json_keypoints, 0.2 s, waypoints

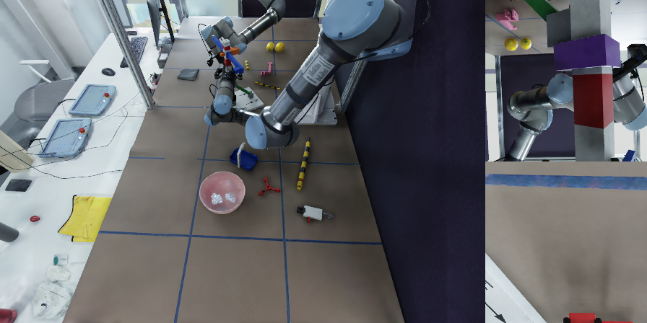R 482 -246 59, -49 19 -85, -1 -98 -21, 24. L 475 -5 286, -5 -100 0, 100 -5 -1, 57. Camera 360 1117 1016, 3 -58 -82, -100 -4 -2
{"right": {"points": [540.8, -268.0, 160.7, 481.9, -223.9, 63.3, 481.6, -267.3, 54.0]}, "left": {"points": [481.0, 115.1, 286.3, 513.5, -6.6, 285.9, 436.5, -2.8, 286.4]}}

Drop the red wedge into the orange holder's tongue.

{"right": {"points": [518.7, -276.3, 172.6, 474.9, -240.7, 66.2, 479.2, -259.2, 60.1]}, "left": {"points": [481.1, 115.3, 286.3, 513.7, -6.5, 285.9, 436.5, -2.6, 286.4]}}
